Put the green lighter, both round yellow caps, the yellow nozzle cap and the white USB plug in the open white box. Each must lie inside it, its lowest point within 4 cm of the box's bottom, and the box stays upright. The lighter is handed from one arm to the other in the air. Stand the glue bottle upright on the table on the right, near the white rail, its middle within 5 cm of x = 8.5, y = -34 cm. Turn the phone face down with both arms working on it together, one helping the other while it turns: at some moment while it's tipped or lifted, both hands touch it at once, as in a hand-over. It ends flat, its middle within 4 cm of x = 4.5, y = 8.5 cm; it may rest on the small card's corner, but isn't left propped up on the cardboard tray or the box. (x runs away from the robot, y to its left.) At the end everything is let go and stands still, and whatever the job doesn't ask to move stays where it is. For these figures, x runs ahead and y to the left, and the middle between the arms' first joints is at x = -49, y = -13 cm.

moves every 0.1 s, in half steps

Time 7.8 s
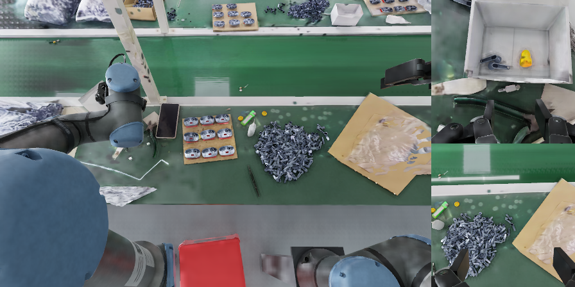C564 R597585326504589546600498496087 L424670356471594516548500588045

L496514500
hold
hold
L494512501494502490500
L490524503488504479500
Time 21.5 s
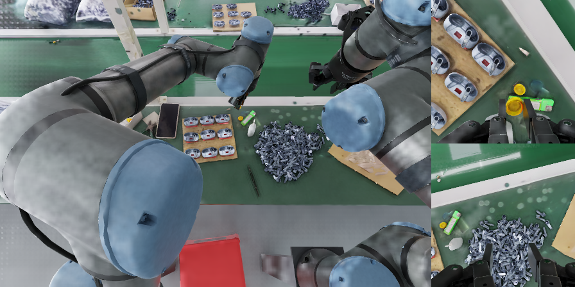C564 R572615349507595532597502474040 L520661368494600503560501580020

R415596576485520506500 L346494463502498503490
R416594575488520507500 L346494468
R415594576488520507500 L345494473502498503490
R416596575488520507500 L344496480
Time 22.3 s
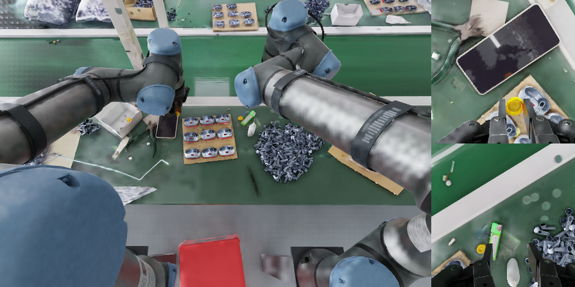C564 R544653374504599511585502447040 L463661361491599505558501582020

R466620529480532509500 L344496515
R483596515482526508500 L344496522504498502490
R491574508485522506500 L345498524
R497536502493512504500 L345502524504498502490
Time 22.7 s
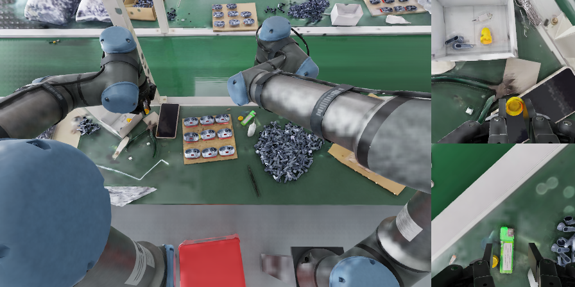C564 R540669377500600500575500434040 L434661365490599506557501582020

R499516503 L345506524502496503490
L358540523503494505490
L372568522505492509490
L418590514505492509490
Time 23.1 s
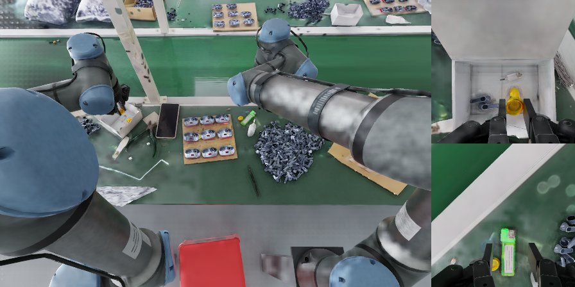C564 R540670377500600500574500433040 L411667369487599508554501584020

L452590505505492509490
L487572501503496505490
L493552500
L498522501501498502514
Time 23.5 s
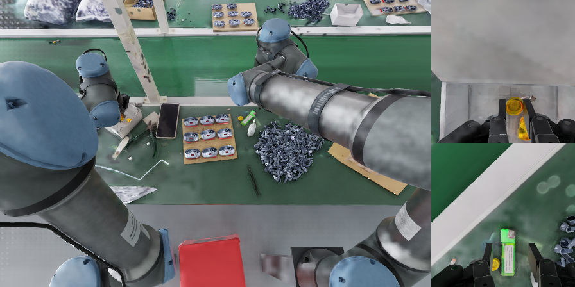C564 R540670377500600500574500433040 L405681370482598510551501586020

L500508500500498500508
L500498500500500500508
hold
hold
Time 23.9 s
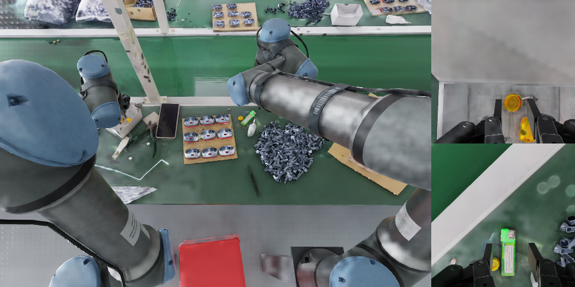C564 R540670377500600500574500433040 L406682370483598509551501586028

hold
hold
R499526498 L506474499504510491500
R499552498500502500500 L513448495506520483500
R500574496 L536412486511536471500
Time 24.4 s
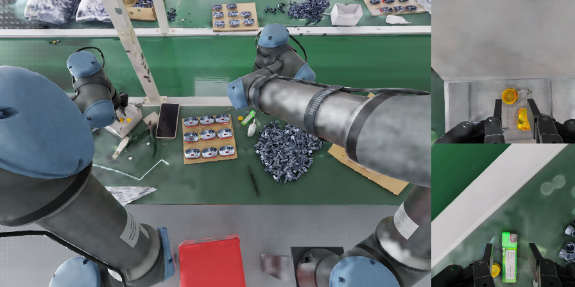C564 R540676377500600500574500432040 L407676369490599513558495581028

R500572496 L553396483513546462500
R500558496 L579390477514552457511
R500544496 L594398475514552457511
R501522497499502498460 L614412470512548461511
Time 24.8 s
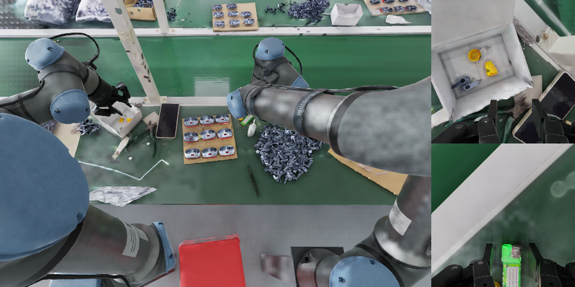C564 R540685377500600500573500432040 L422657365522596519576471559039

R501510497499502498460 L623424469513546462500
R499502498499500498461 L631434467512542465500
R499502498500500500476 L634438467513542467500
R499502498500500500479 L635440465511542468500
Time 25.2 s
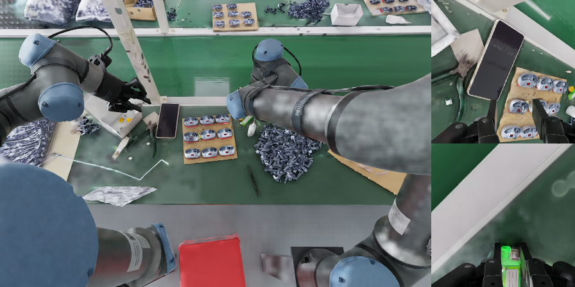C564 R540686377500600500573500432021 L446645359547587517579450534039

R501502497500500500479 L635440465510542466500
R501502497498500501479 L627442467510540469500
L619446469511536471500
L591460477507528477500
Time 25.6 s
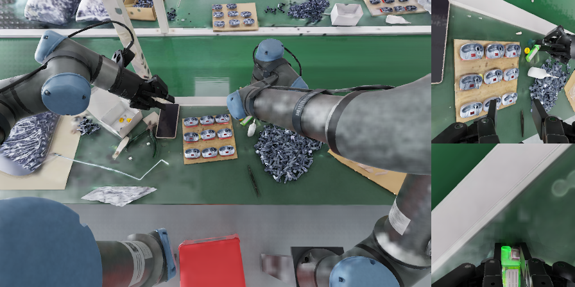C564 R540686377500600500573500432021 L466636354564576509575435514039

L569468483506520483500
L533484492502510492500
L514494496501506497500
hold
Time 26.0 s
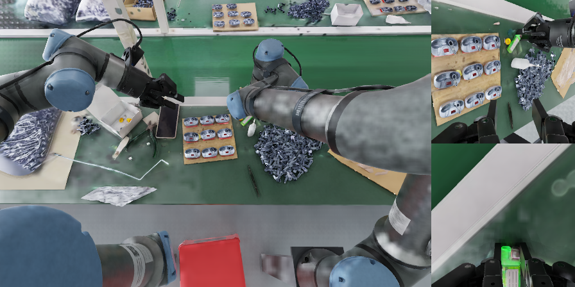C564 R540686377500600500573500432021 L474632351571571505570429506039

hold
hold
hold
R492478498502490508490
R481456495505482516490
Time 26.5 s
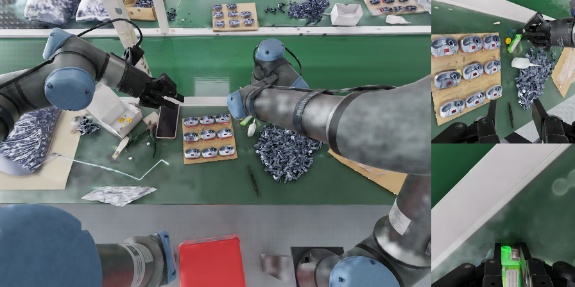C564 R539684376497600500575502434021 L474632351570571504571429506039

R447428489511468531490
R421416484515462538490
R395414476516456544490
R387418474516456544490
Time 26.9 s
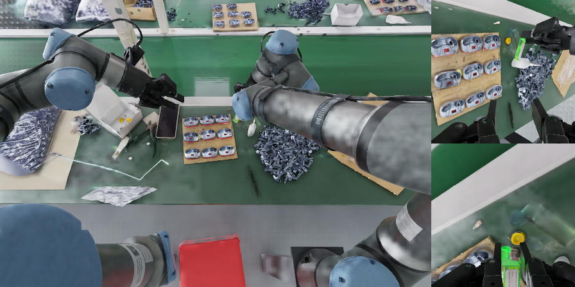C564 R527672374477597504585522451021 L474632351570571504571429506039

R381424471514458543490
R381424471515458542490
R380424469515458542490
R380424469515458542490
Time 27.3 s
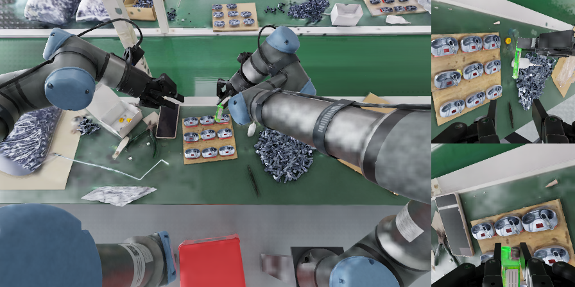C564 R503657367448585502584552481021 L474632351570571504571429506039

R388428471513460539490
R397434475514464536490
R422450481512472528490
R441462486508480521490
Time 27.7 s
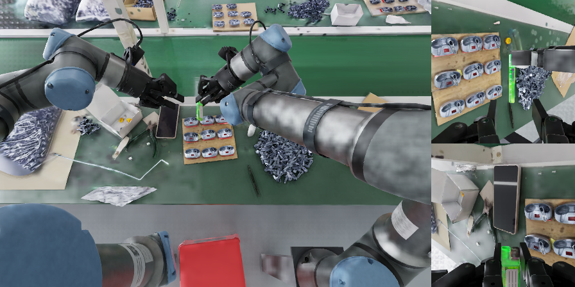C564 R486646363432573495573569502021 L474632351570571504571429506039

R469480495504490511490
R487490498503496505490
hold
hold
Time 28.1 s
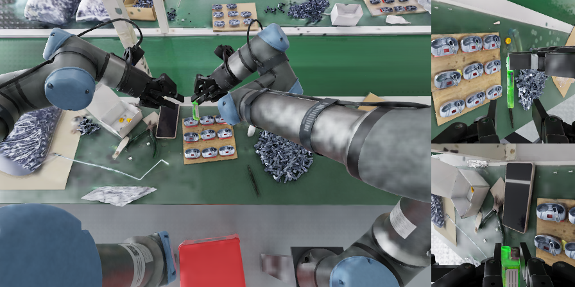C564 R483644362429570494570571505021 L474632351570571504571429506039

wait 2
L513514499
L528530500
L539544500
L542544501
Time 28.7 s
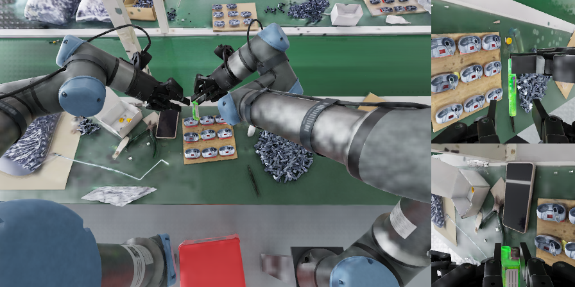C564 R483644362429570494570571505021 L479637352570571504571430506039

L537538499
L531532501
L523524500
L522522501
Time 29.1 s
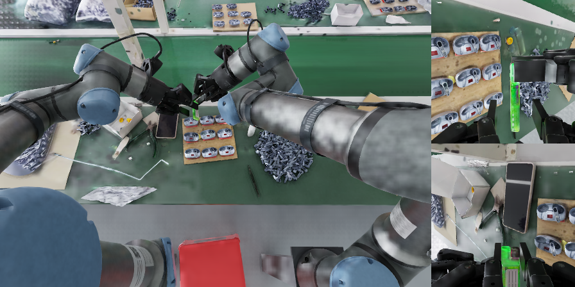C564 R483644362429570494570571505021 L484643352570571504571430506039

L513512499500500500461
L506506499500500500461
L502500499500500500461
L502500499500498500476
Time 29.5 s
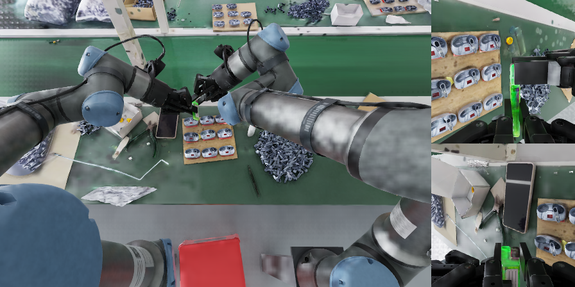C564 R483644362429570494570571506021 L486644352570571504571430506009

L500500500500498500490
L500500500500500500490
L500500500499500498490
hold
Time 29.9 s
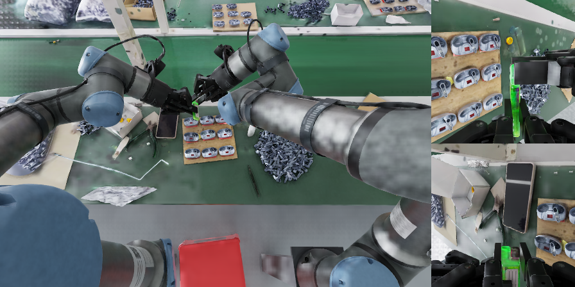C564 R483644362429570494570571506021 L486644352570571504571430506009

hold
hold
hold
R500500500500500500519 L500500500
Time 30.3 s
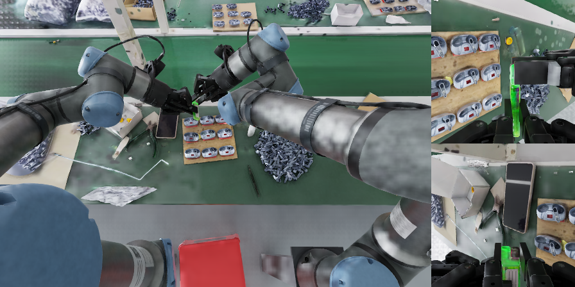C564 R483644362429570494570571506021 L486644352571571504570429506009

R500500500500500500519
R500500500498500501519
R500500500498500501512
R524482502506502490500
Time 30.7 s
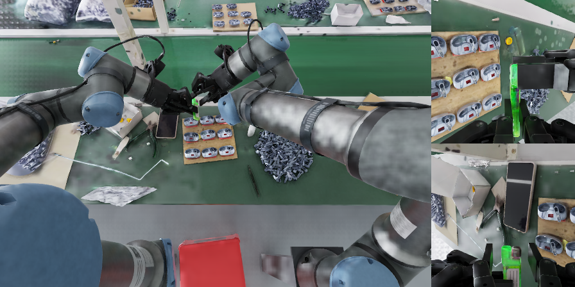C564 R484644362429570494570571505040 L486644352571571504570429506009

R550464503511504480500
R595442495519506466500 L470494501506506510490
R620442487522508459500 L444488503510512522490
R645450475525508455500 L399500513514518531490
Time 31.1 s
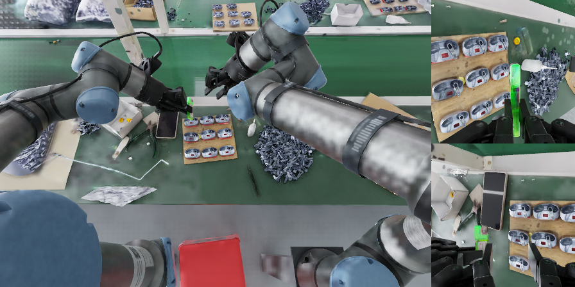C564 R497636362443582503582557509040 L481643352567574504574433502009

R648462468524508458500 L377520519514520536490
R652476459523508461500 L358538523514520536490
R652480459523508463500 L358544523514520536490
R653484456521508464500 L357544526513520534490
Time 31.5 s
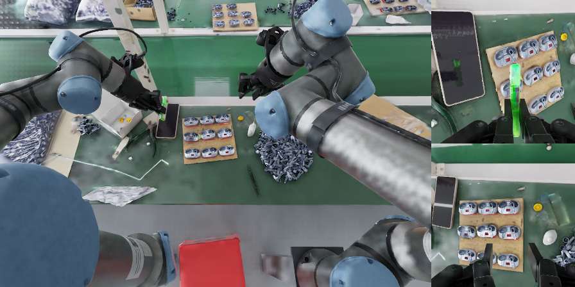C564 R528630354469593521595529511040 L455650356547588504588454485009

R653484456520508463500 L357544529514520536490
R645484459520508463500 L357544526514520536490
R637486461519506466500 L357546526514520536490
R606488470515504475500 L357546526513520534490
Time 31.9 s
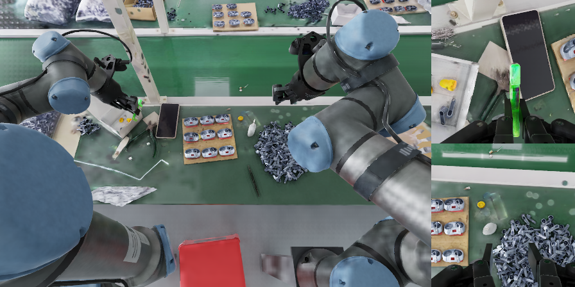C564 R554627347491594534599506509040 L428658361527596508593477471009

R581494476509502481500 L357546526513520534490
R540498488504502491500 L373564521517522541490
R518500494 L392580517518526547490
L434584511517526545490
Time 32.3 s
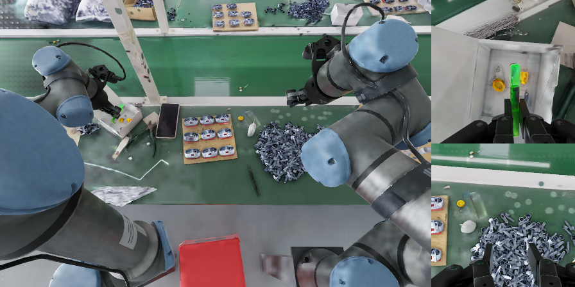C564 R561626345497593537600500508040 L406670365503599516590505456009

L465574507513522539490
L491556501509514523490
L496542500504508511490
L500520500502502503514
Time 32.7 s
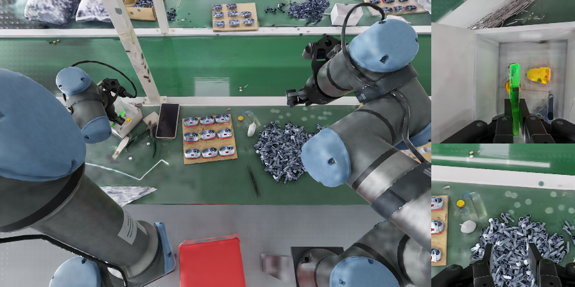C564 R561626345497593537600500508040 L403680365491597522584520450009

L500508500501500502508
L502500499500500500508
hold
hold
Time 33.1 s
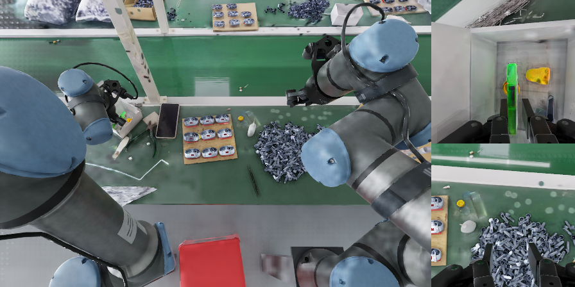C564 R561626345497593537600500508040 L404681365490597522584520450017

hold
hold
L501470495
L505444488497498499500
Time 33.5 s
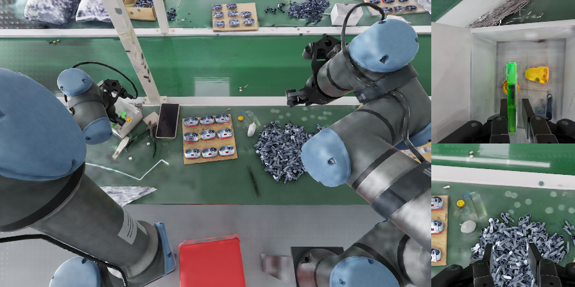C564 R561626345497593537600500508040 L404678365491597522584520450017

L527406482495496499518
L548392479494494497518
L593416489494494497518
L621452501494494497506
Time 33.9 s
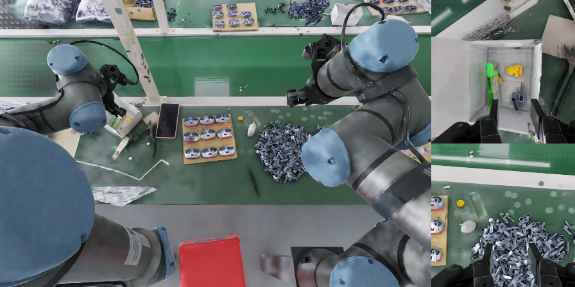C564 R561626345497593537600500508040 L411662362491598518586517452035

L645488510494494497500
L643496511494494497500
L646502511494494497500
L647502513494496497500
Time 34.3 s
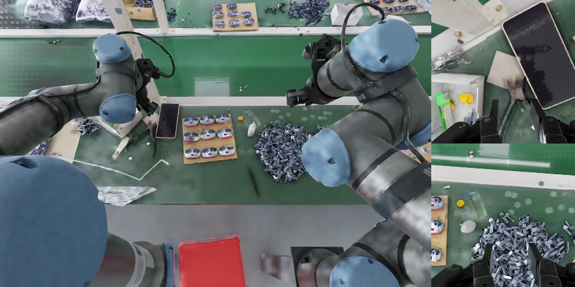C564 R561626345497593537600500508040 L441660364493599514588512455035

L647502513494496497500
L646502511494496497500
L646502511494494497500
L646502511494494497500
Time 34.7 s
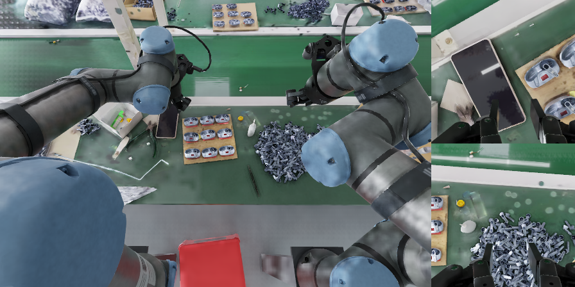C564 R561626345497593537600500508040 L468660366495599510590509457035

L646502511494494497500
L646502511494494497500
L648502510494494497500
L647502513494494497500
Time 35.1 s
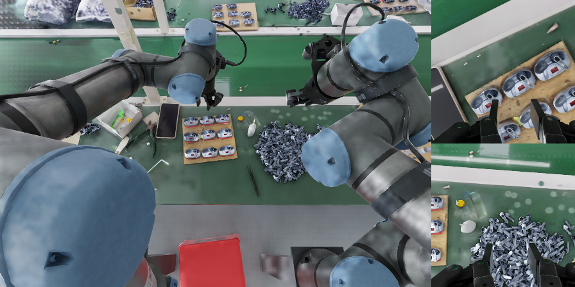C564 R561626345497593537600500508040 L494660369496600506592506460035

L648502510494494497500
L646504511494494497500
L633522510492494495500
L619540509492496495500
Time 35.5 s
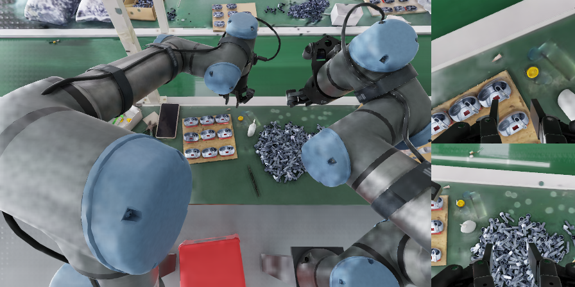C564 R561626345497593537600500508040 L520662371499600501593502463035

L574556503495496496500
L539556500
L509538499
L505518497
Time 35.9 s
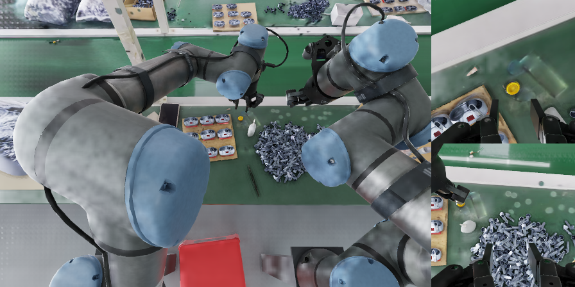C564 R561626345497593537600500508040 L527670371500600500594500465035

L501504497
L501504497
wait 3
L503528498
L503554498
L503572498
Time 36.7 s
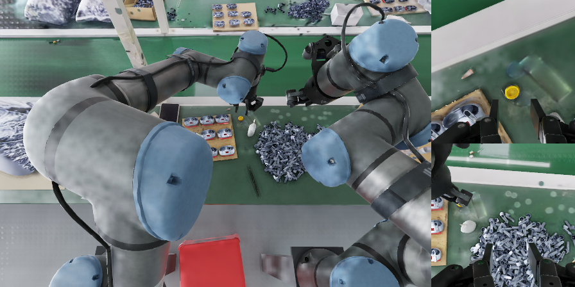C564 R561626345497593537600500508040 L527676371500600500594500465035

L500568500
L500554500
L500540500
L500520500498500501464
